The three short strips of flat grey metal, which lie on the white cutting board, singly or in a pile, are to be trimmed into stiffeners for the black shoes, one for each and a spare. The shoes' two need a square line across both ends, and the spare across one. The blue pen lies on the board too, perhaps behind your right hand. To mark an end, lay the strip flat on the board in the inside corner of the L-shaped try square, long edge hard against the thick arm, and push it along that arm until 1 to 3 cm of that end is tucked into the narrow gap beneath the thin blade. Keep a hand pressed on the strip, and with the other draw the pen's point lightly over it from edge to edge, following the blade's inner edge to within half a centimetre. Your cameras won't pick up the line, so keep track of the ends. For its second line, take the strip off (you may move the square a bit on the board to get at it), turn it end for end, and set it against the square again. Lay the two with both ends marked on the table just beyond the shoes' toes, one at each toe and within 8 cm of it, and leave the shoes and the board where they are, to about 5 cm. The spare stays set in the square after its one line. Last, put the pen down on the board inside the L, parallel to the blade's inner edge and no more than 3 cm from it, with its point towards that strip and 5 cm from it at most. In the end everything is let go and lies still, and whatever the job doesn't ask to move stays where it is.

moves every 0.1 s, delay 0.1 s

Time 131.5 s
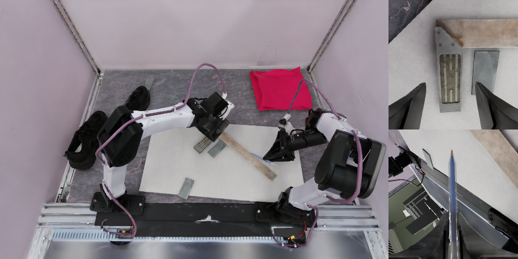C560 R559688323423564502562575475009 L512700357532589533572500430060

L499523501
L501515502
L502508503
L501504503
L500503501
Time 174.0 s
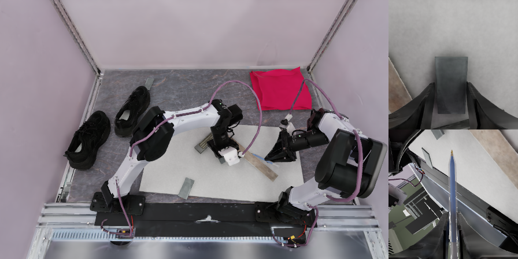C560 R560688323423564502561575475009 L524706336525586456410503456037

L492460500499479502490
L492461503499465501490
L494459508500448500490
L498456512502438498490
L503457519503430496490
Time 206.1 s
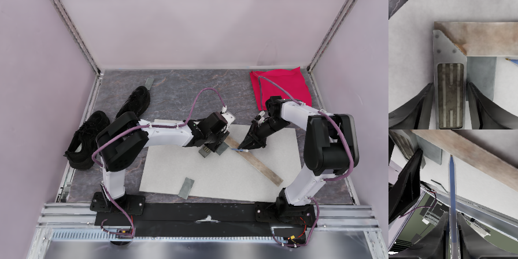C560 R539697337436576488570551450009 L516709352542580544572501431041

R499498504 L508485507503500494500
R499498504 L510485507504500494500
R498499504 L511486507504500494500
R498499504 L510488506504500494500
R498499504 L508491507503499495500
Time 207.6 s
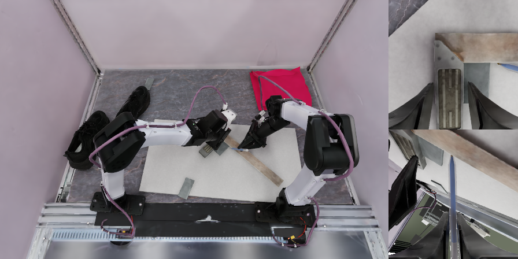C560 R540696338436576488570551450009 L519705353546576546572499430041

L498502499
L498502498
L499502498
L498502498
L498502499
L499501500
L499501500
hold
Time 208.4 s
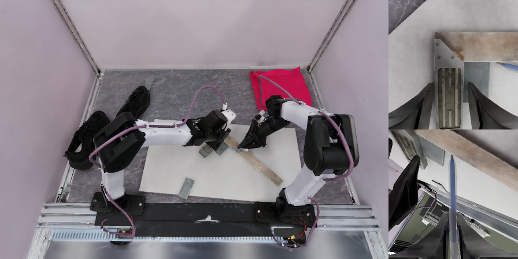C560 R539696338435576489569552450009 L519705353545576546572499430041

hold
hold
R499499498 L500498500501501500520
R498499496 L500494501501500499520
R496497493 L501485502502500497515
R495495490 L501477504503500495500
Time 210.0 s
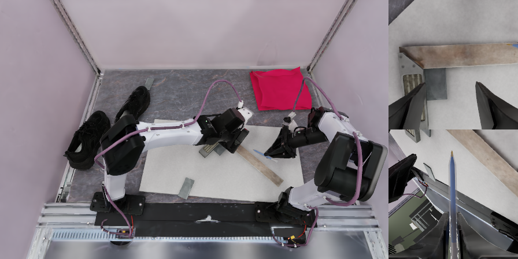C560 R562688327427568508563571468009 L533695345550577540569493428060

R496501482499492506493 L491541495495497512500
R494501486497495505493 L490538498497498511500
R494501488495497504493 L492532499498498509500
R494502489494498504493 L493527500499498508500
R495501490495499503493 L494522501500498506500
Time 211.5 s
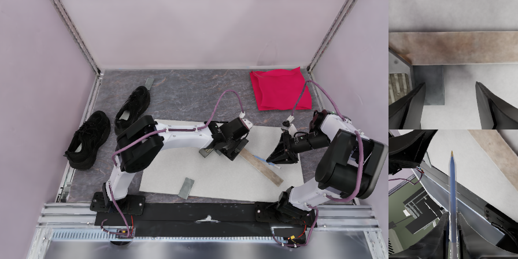C560 R562688321423564502561575474009 L530708343537585536571499430060

L501498499
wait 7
L499499503
L497499505500499500500
L494499510500497500500
L490499515500496500500
L488499519500495500500
L485499524500493500500
L485499524500493500500
L486499520500494500500
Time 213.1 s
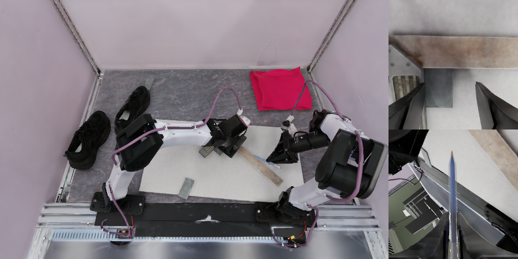C560 R562688321423564502561575475009 L528708347536585538574498433060

L488499515500496500500
L489499513500497501500
L491501509
L492502506
L493505503499499502500
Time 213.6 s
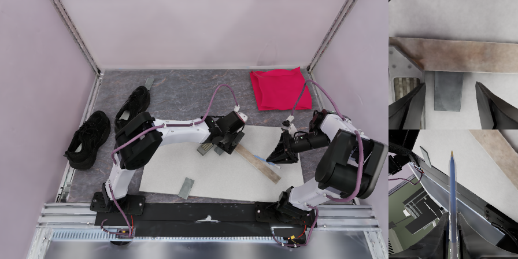C560 R562688322423564502561575475009 L528708349536585539576498435060

L493507501499500503500
L494509499499500503500
L494511498499501504500
L494510498499501504500
L494511499499501504500
L493511500499500504500
L493510500499500504500
L493510500499500504500
L493510500499500504500
L493510500499500504500
L494510499499500503500
L495508499499500503500
L495505499
L496503499
L496502499
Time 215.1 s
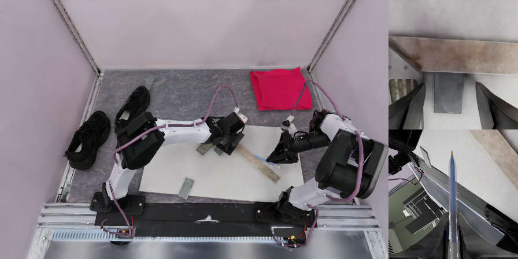C560 R562688322423564502561575475009 L527710349534586538576499435060

L497502499
L497502499
L498501499
L498501499
hold
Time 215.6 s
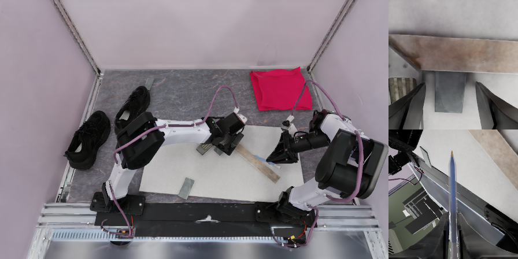C560 R562688322423564502561575475009 L526710349534586538576499435060

hold
hold
hold
L500500500500501500462
L500500500500501500462
L500500500500500500473
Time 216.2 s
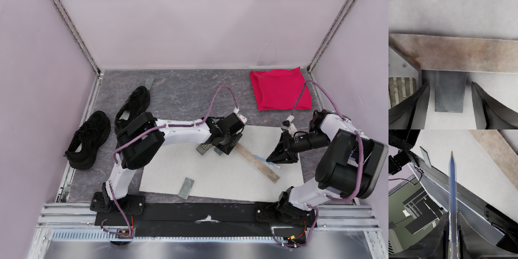C560 R562688322423564502561575475009 L526710348534586538576499435044

L499500500500500500486
L499500500500500500486
L499500500500500500486
L498499499
L497498497
L492496493
L488495488
L485486484
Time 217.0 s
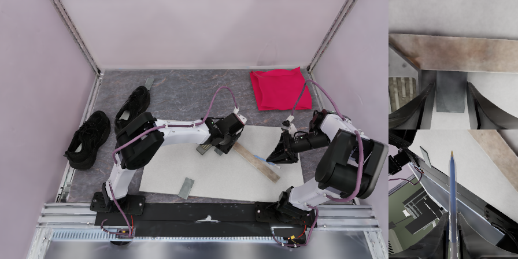C560 R562688322423564502561575475009 L526710348535586539576499434038

L484478481
L488462482
L494447482
L501441486501499495490
L507438492502498492490
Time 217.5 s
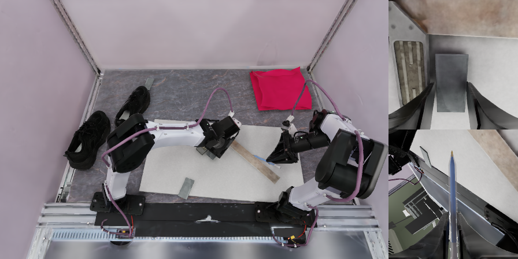C560 R562688322423564502561575475009 L517706341527590535574504433037

L501442503504496490490
L491448512506495489490
L471449522509492487490
L454449530512491486490
L442448539515489486490
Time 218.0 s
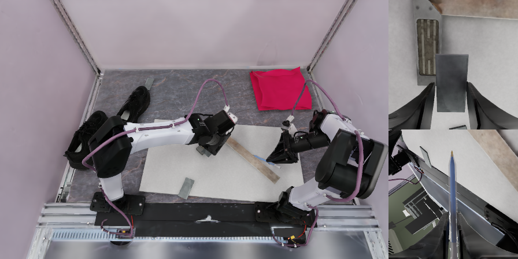C560 R562688322423564502561575475009 L507694342528587539578503437037

L444445544517490485490
L448444544519492485490
L449447543519493486490
L448449542519494487490
L448449541519496488490
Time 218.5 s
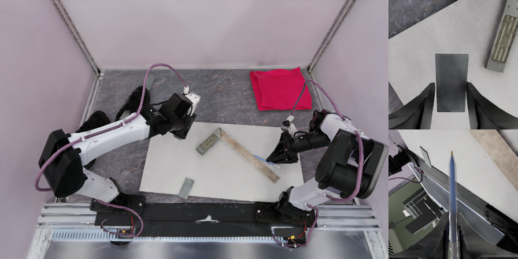C560 R562688322423564502561575475009 L481682356527578556587505450037

L449449540519497488490
L449448539519498489490
L449453539518499491490
L449457540517499493490
L449467542514499496490
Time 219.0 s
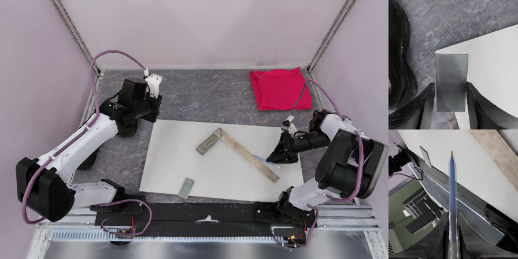C560 R562688322423564502561575475009 L453671369522568570593507464037

L449473544512499498490
L448475548511500500490
L447474553511499501490
L445470556512499502490
L444468557513499503490
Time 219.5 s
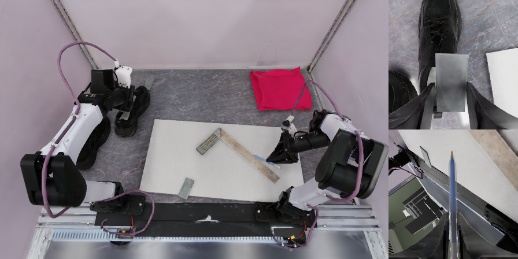C560 R562688322423564502561575475009 L424673382509570571597511477037

L448473554512499503490
L453480550510500502490
L465492543507501500490
L474500538505502499490
L480505534504502498490
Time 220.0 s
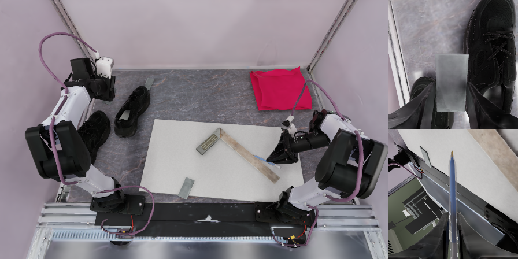C560 R562688322423564502561575475009 L404679394501573568598513484037

L482507534504502497490
L480508535504501497490
L478508536504500497490
L477509536503500497490
L477510536503500497490
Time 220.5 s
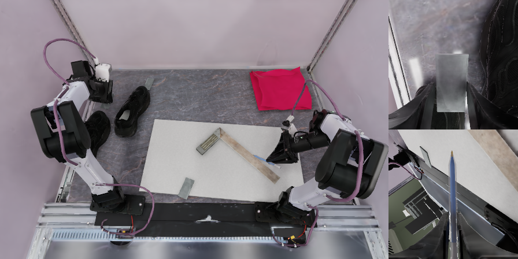C560 R562688322423564502561575475009 L396692398501580559598509485037

L479509534503501496490
L481510530502501496490
L488505525503501496490
L493500522504502497490
L499498518504502496490
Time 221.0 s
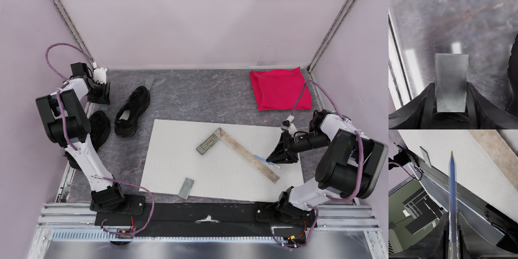C560 R562688322423564502561575475009 L388706403501586552599506488037

L500498517504502496490
L501500517504502496490
L501502515504502496490
L501500516504502496490
L501497516505502496490
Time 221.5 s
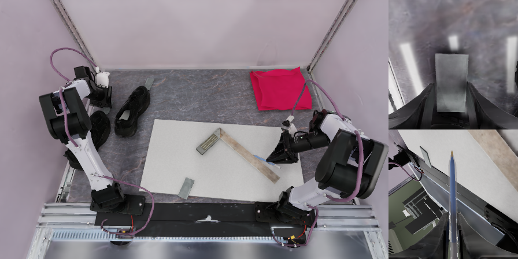C560 R562688322423564502561575475009 L388711402503588547599504487037

L501494517506502496490
L500493517506502497490
L500494517506501497490
L501494517506501497490
L501494516505501497490
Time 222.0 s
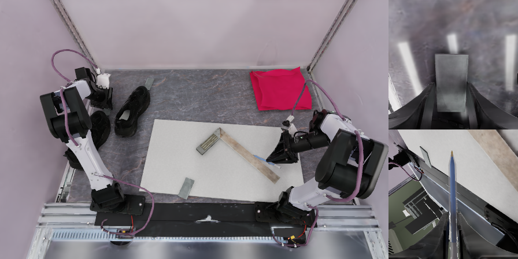C560 R562688322423564502561575475009 L388713402504589546599502487037

L501494516505501497490
L501494516505501497490
L501494515505501497490
L501493515505501497490
L501493513505501497490
L501493510504501498490
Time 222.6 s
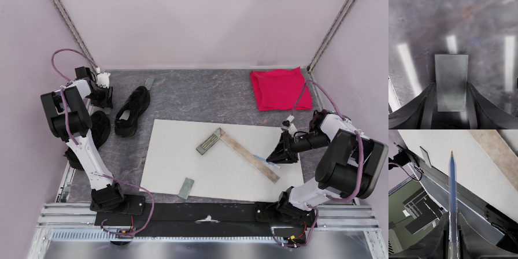C560 R562688322423564502561575475009 L389713404506588547599501486037

L500493507504500499490
L499494506503500500490
L498494505503500500490
L498494504
L498495503
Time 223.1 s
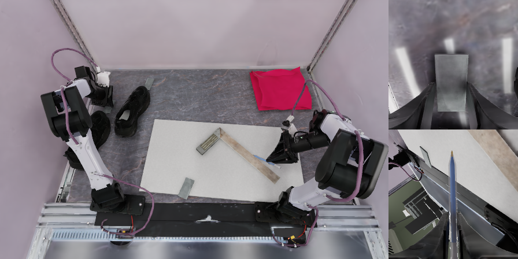C560 R562688322423564502561575475009 L389713405508587549599500485037

L499496502
L500497501
L500497501
L500497501
L500497500
L500497500
L500497500
L500497500
L500498500
L500498500
L500498500
L500498500
L500498500
L500499500500500500516
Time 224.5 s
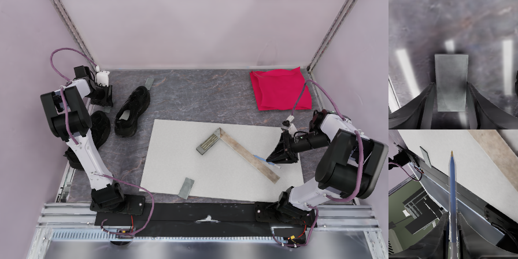C560 R562688322423564502561575475009 L389713406507586550599500485037

L500500500500499500516
L500499500500499500515
L500498500
L500485502503499501500
L499473503506499502500
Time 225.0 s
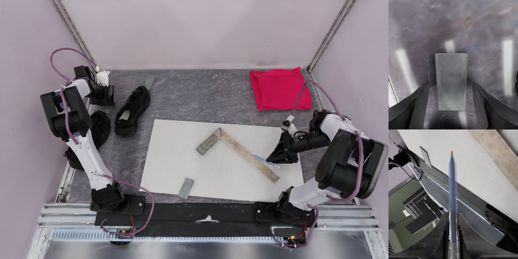C560 R562688322423564502561575475009 L389712406507586550599500485053

L498457506509499504500
L498449507511499504500
L498456504510499504500
L499468502507499503500
L500473500506499502500
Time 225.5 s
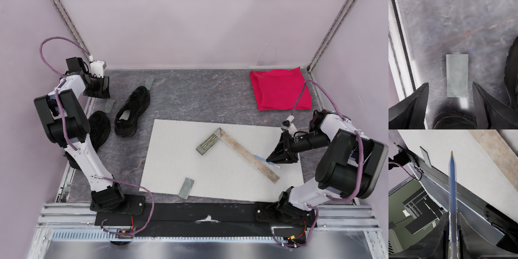C560 R562688322423564502561575475009 L388694409503579562599507486053

L500474498505499502500
L501464497508499503500
L501454497510499503500
L504452493511499503500
L506455491510500503500
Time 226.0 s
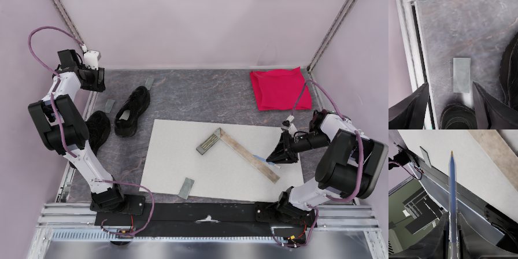C560 R562688322423564502561575475009 L388678409500570571598514487053

L519471478507501501500
L531488466505503499500
L546506451502504496500
L555511446502505495500
L561510446503506494500
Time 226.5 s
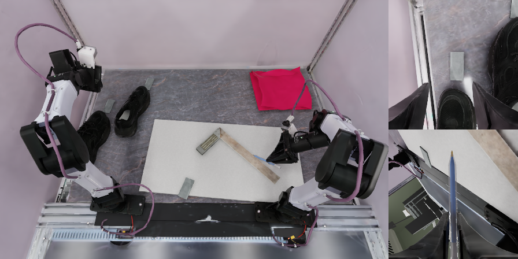C560 R562688322423564502561575475009 L395667397500563578598517487053

L561509446503506493500
L559510447503506493500
L557513446502505493500
L557517445500504493500
L554518444499503493500
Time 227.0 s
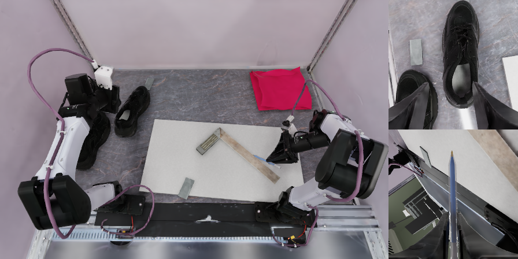C560 R562688322423564502561575475009 L420664375513555583596512477053

L551524443495501494500
L548531442491499496500
L546542443484498498500
L542551444479496501500
L537557445476493505500
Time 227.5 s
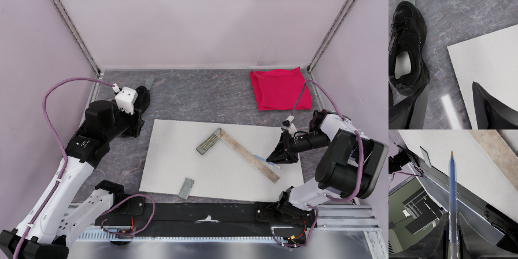C560 R562688322423564502561575475009 L448664350532550580592504461053

L534559446475492508500
L531558446476491510500
L530556449478490512500
L531551450481490512500
L534543451484490511500
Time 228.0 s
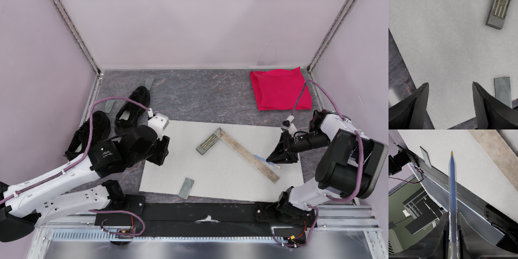C560 R562688322423564502561575475009 L467679328535571561588497453053

L537535454487491509500
L540531455488492507500
L534531463491493506500
L527534470493494506500
L514534482496494505500
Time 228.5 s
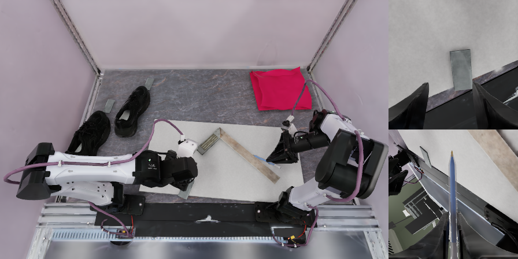C560 R562688322423564502561575475009 L485693307527585545588496454053

L507533491499495504500
L502527498501496503500
L497526500501497504500
L491524500502498506500
L488522500502499508500
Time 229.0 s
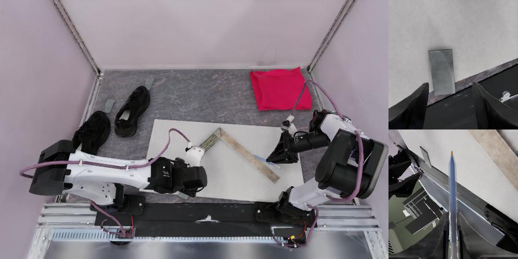C560 R562688322423564502561575475009 L490698305529585543590492457053

L487520501502499508500
L486520501502499509500
L486520501502499509500
L485520501502499509500
L486517501502499508500
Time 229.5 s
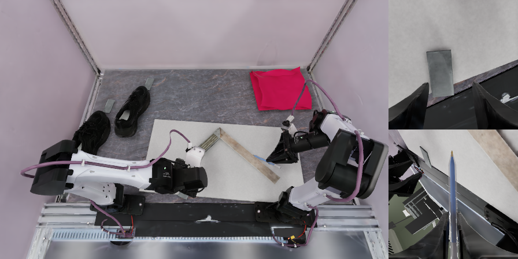C560 R562688322423564502561575475009 L490700304528586543590493457053

L490509502502499505500
L496502503502499502500
L497500503
L497500502
L498500501
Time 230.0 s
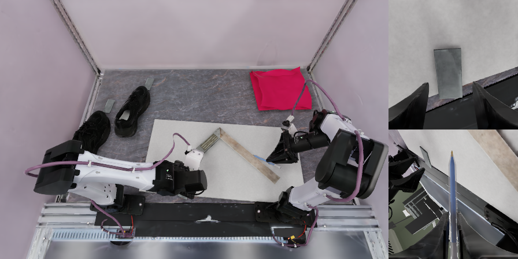C560 R562688322423564502561575475009 L488703305523587544591497458053

L498501500
L498501500
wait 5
L500504500500499500500
L500507500500497500500
L500513500500496500500
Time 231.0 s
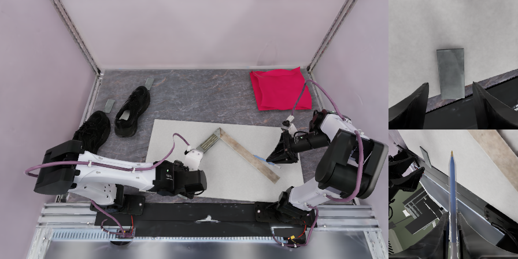C560 R562688322423564502562575475009 L487703305522587545591499458053

L502516500500496499500
L505515500500497497500
L508512500501498496500
L510507501501499495500
L510505501501499496500
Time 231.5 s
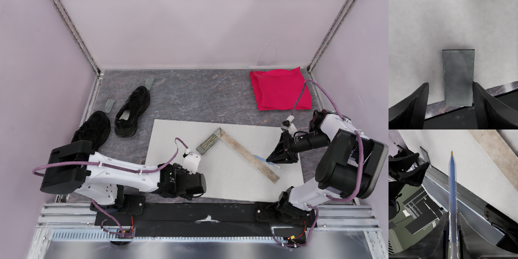C560 R562688322423564502562575475009 L485709305518587545592501461053

L507503501500499497500
L508501501500499496500
L508500501500499496500
L508500501500499496500
L508500501500499496500
L507501501500499496500
L508500501500499496500
L507501501500499497500
L507500501500499496500
L507501501500499496500
L508500501500499496500
L508501501500499496500
L507501501500499496500
L507500501500499496470
L507501501500499497470
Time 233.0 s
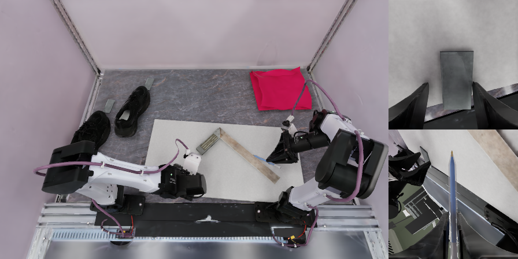C560 R562688322423564502562575475009 L486710305518587545592501461049

L506500501500499497478
L505500501500500498486
L505500500500500498486
L505500500500500498486
L504494500
L504487500
L503472500
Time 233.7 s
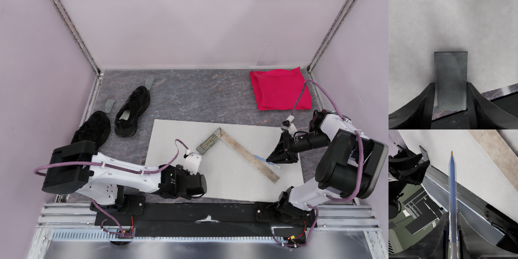C560 R562688322423564502562575475009 L486710305520587545592499462037

L502456500
L503447501
L503444502
L507457512500503500490
L512469521501507502490
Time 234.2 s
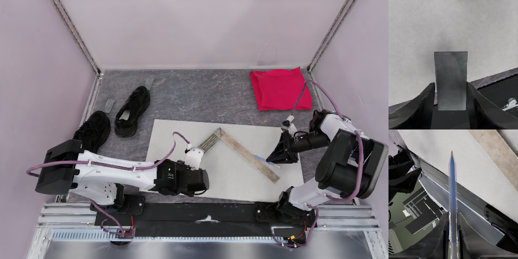C560 R562688322423564502562575475009 L490698305522586546592497462037

L527474538501512503490
L539477549500517503490
L552482555500522501490
L558484557500525499490
L561491556501528498490
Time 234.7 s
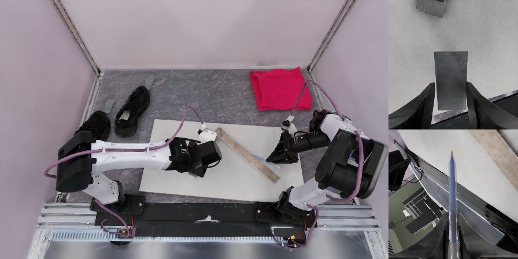C560 R562688322423564502562575475009 L500694322521587545590501455037

L562495555501528497490
L555501548501526497490
L548503540501523496490
L534506524501518496490
L524507513501513495490
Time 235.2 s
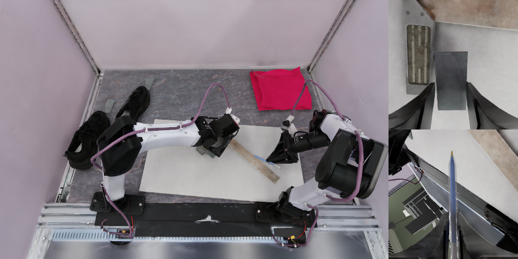C560 R562688322423564502562575475009 L518702343529588537576502436037

L517503506501509495490
L513500504501507494490
L509498502501506495490
L506497501500505497490
L505494501500504497490
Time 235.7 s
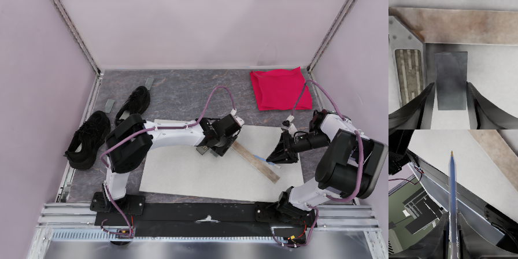C560 R562688322423564502562575475009 L521706344533587537574502432037

L505492501500504497490
L505492501500504497490
L504492501499504498490
L503492501499503498490
L503493501
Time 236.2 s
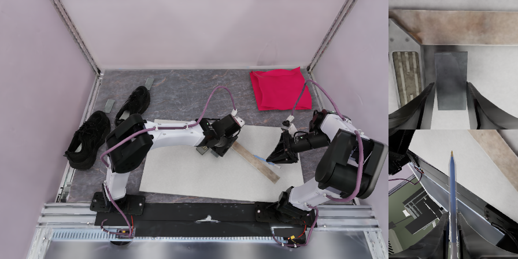C560 R562688322423564502562575475009 L522706344534587536572501431037

L503493501
L503493501
L503493501
L503493502
L502493502
